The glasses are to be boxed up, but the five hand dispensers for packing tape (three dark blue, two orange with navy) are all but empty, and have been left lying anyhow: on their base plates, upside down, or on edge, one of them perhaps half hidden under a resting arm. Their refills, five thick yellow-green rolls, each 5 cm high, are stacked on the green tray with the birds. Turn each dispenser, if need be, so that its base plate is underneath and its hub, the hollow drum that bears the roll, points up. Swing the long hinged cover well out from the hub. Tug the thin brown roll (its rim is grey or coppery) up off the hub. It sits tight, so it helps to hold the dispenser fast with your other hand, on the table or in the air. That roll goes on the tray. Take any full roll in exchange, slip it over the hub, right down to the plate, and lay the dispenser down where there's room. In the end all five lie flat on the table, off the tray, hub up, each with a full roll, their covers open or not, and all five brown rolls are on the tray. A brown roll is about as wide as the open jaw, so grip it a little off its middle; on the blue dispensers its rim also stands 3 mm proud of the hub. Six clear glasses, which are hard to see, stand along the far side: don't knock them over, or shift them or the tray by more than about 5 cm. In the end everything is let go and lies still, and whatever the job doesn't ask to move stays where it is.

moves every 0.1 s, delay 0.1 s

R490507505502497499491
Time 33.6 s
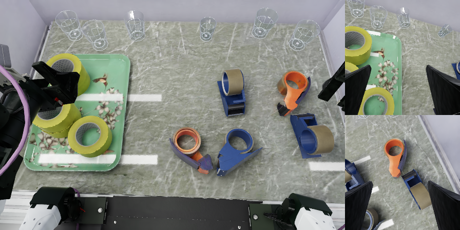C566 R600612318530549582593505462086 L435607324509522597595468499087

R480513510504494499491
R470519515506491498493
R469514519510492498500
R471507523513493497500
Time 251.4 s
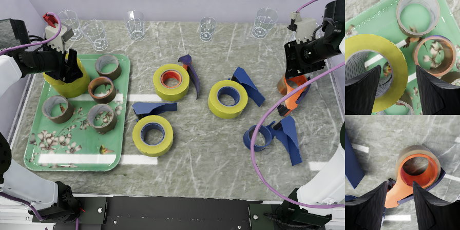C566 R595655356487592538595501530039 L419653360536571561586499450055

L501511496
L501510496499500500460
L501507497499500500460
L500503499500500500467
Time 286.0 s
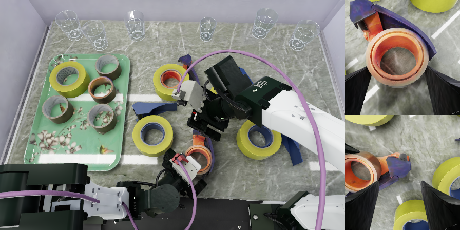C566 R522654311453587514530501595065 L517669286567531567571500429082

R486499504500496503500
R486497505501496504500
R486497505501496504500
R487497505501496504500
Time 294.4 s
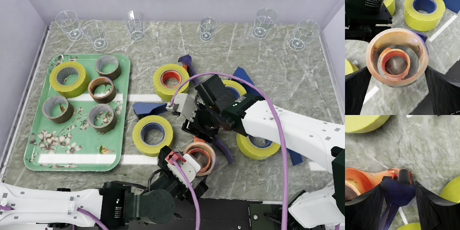C566 R519671313453587517530497595045 L515647282568529567570499429082

R497498494497499503490 L499505500500499503490
R498498494497499502490 L499506500500499503490
R497498494497499502490 L499506500
R498498494498499502490 L500505500
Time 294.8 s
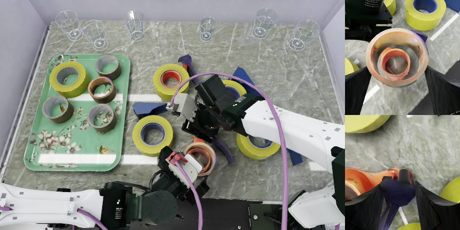C566 R519671313453587517530498595045 L515647282567530568571500430082

R498498495498499502490 L500503500
R498498495
R498497498
R498496499
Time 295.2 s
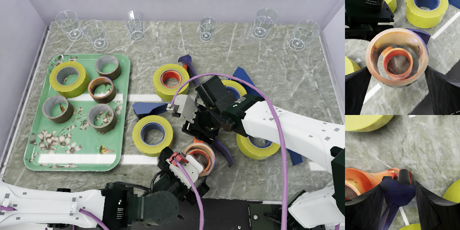C566 R519671311453587515529500596045 L515648282566531568571501430082

R498496500
R499496501
R499496501
R499496501
R498496501
R499496502
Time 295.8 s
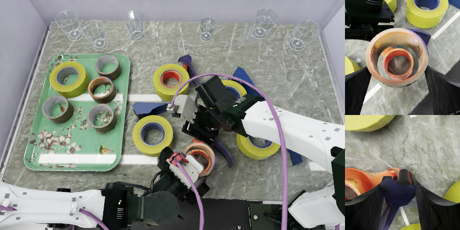C566 R519671311452587514529500596045 L515648282566531568571501430082

R499497502
R499498502
R498499501
R499499501
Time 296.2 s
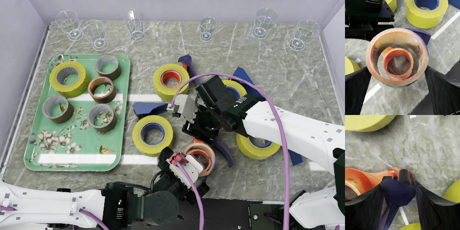C566 R519670311452587514529500596045 L515648282567531568571501430082

R499499501
R499499502
R499499502
R499499502
hold
R499499501500500501521 L492497492500500503490
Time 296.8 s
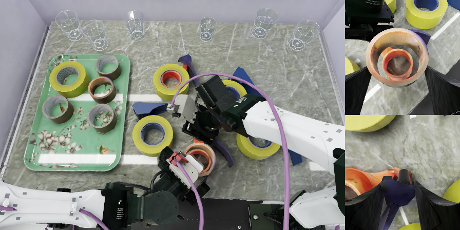C566 R519670311452587514529500596045 L515648282567531568571501430082

R499499501500500501521 L484494485500500507490
R499485501501503501519 L471490488499499511490
R499472502501506501500 L460485498499497514490
R508461504502512502500 L452485510499495516490
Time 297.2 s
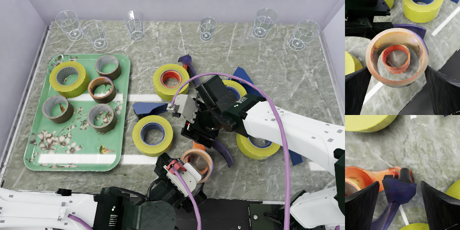C566 R519669311451586514529501596065 L512646277567534566569504428082

R517456507503517502500 L448491515500495519490
R531465507502521500500 L444498517499495522490
R542476508500523499500 L444501516497497524490
R549485511500525498485 L444502514495498524490
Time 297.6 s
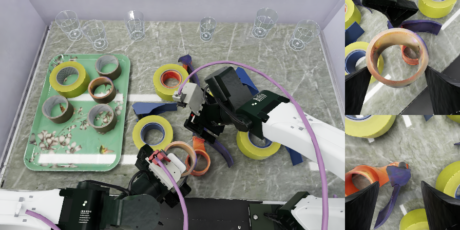C566 R521655312448582524540498591065 L500639281560540569572510431082

R551491510499525498485 L445503512494500523490
R552496506499524497489 L444507510493501523490
R553501503497523497500 L444509508491502523490
R553503503497523497500 L445510507489503522490
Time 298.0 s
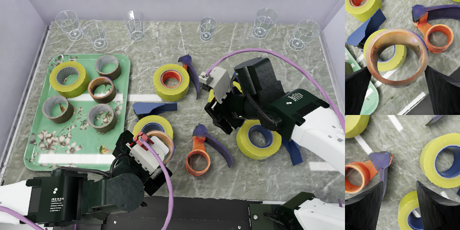C566 R533647316452578539560497580050 L486637287550550570573518434082

R553502504497523498500 L446510506487504520490
R552502503497523498500 L447510505486505517490
R551501503497522498500 L449510502484507515490
R551502503497522498500 L459509498485508511490
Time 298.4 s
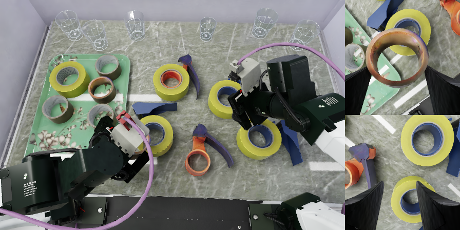C566 R547642318459576550576498565050 L470638293539563567574523436082

R550502503497522499500 L469507495486509507490
R550502503497522499500 L478507492487510504490
R549500503497522500500 L481505492488510502490
R546500503497520500500 L482503494489509500490
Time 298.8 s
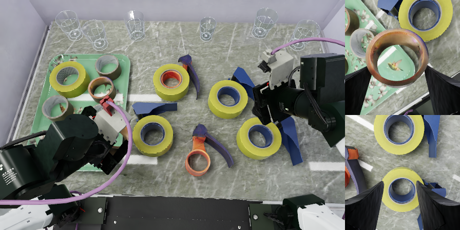C566 R561638320469574559588499548050 L459639296534572561573520435082

R542498503497519500500 L483502494490508497490
R534497503498516501500 L484501494491508495490
R529494504499514501500 L485500494492508494490
R519494504500509500500 L488500494494509493490
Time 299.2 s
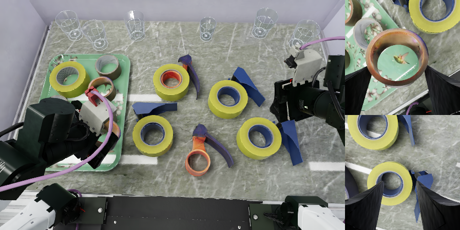C566 R573638320479575563595500531050 L451640298534576556575515436082

R511496504500505500500 L489500495496509492490
R505498503 L491500495498509490490
R504500503 L491501495498508490490
R504500503 L493504495499509489490
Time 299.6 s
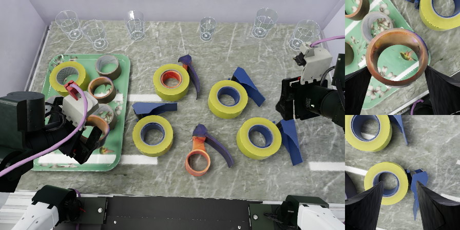C566 R576636320482574564596500527050 L443639301536574557578510438082

R504500503 L494507495499509489490
R504500503 L495510495499509489490
R504501502 L496513495498508489490
R503503501 L492520496500507486490
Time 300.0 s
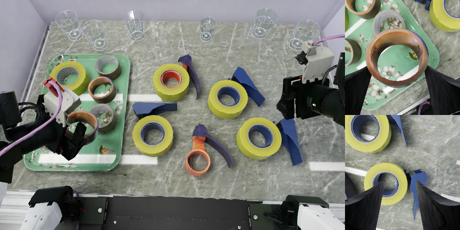C566 R576636321482574565597500526050 L436639303538571560579508440082

R501503500 L487526498502505484490
R501502500 L484531500505503483490
R500501500 L486531503508504483490
L488527507513505484490
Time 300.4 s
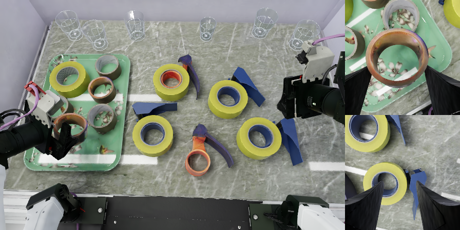C566 R577636321483575564597501525050 L425647304540568562584501445082

L486524510516503486490
L488523511518502488490
L492520511518501489490
L497515510517502490490
